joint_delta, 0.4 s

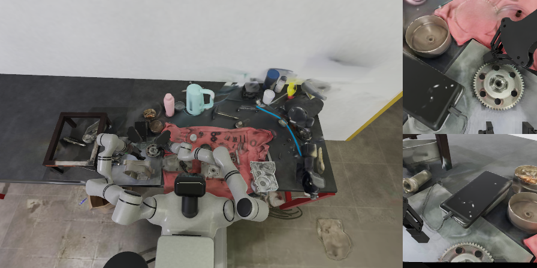R joints 91 120 -148 -41 -117 -26 211, 436 229 20, 41 57 -71, 78 -62 -5, 0. L joints -24 -86 73 87 120 106 -134, 348 317 52, 18 -26 -95, -80 -60 1, 46. Camera -149 -36 1264, 47 0 -88, 3 -100 2

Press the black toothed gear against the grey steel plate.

R529504459490483507571500 L500500500500500500500499
